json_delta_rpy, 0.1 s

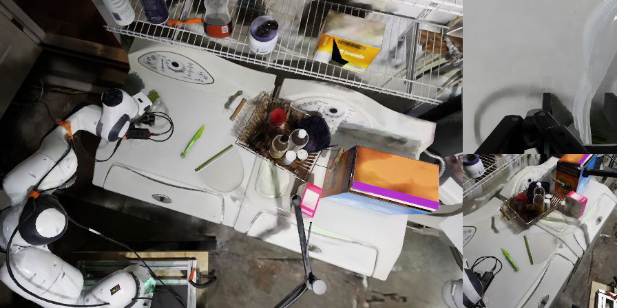R 669 -24 6, 6 0 -100, 6 100 0, 49. Camera 259 -409 1210, 22 0 -98, -1 -100 0

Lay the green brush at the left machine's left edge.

{"arm": {"grip": 0.10}}
